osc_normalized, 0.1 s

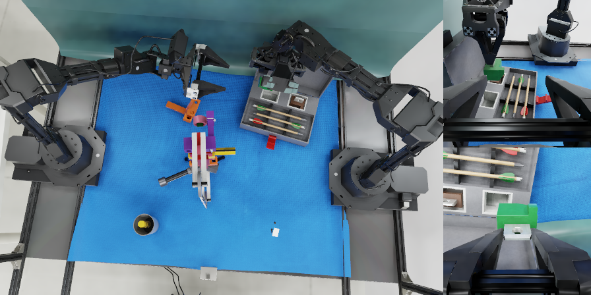R 250 -138 207, -5 12 -99, 7 99 11, 30. L 213 -4 253, -8 -99 -11, -99 7 8, 66. Camera -195 -21 1047, 25 1 -97, 8 -100 1

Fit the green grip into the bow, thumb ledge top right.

[-0.024, 0.031, 0.071, 0.047, 0.013, 0.040, 1.00, -0.008, 0.021, 0.025, -0.004, 0.054, -0.034, -0.99]
